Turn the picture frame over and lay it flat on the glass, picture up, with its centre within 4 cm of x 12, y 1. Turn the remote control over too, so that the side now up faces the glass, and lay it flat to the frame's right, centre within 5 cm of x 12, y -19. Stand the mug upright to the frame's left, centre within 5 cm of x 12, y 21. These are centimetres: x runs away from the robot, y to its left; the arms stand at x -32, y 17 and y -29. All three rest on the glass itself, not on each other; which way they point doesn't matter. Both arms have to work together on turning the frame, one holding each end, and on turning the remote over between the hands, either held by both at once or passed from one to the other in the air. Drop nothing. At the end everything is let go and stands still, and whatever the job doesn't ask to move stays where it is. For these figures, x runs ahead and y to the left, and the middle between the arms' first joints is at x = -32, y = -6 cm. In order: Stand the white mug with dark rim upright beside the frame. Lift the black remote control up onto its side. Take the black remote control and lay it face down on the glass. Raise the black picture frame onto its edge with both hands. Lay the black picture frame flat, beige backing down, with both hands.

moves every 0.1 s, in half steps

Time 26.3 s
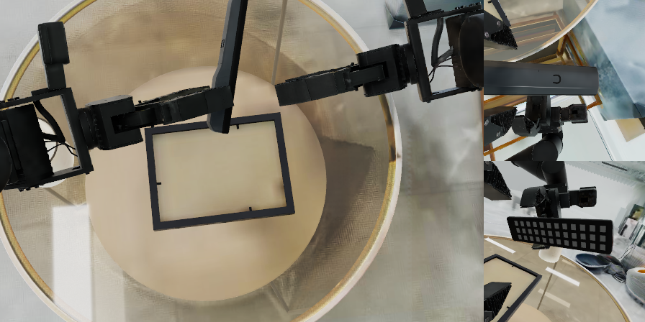C575 R505691322403523488517590540072e581640261 L494689322592520535533412466042e421641228

R496484511480522521500 L509492483486484477490
R494482511480522523500 L511492484486484477490e526528458
R494482511482522521500 L511490484488484477490e528526458
R496486509485518516500 L508494487489486480490
R499486508487516514500 L506496489493490482490
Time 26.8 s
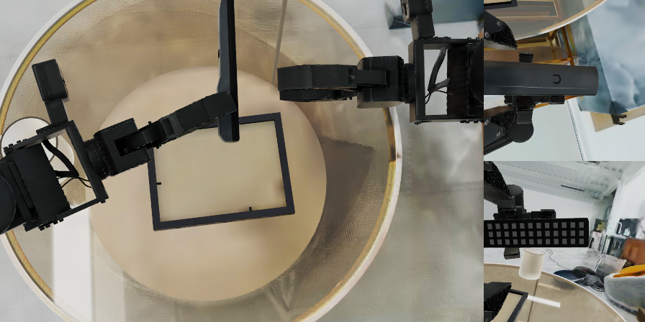C575 R503687324400506503507597523072e579643256 L496686319589508545519404479042e426646219

R496484509489514514500 L506496491493490484490
R497488508489514514500e505508485 L506494491491490484490
R497486508489514514500e505508485 L508494489491490484490
R502500502493510507500 L508496491494492489490
R500500502495504503500 L505500495497496495490
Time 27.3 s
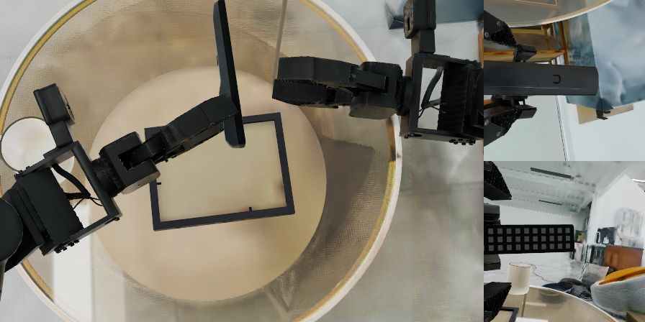C575 R502685325401497513499599515072e579645253 L497685317586501551510402486042e429648214

hold
R501496504
hold
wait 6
R484500501
R467500504
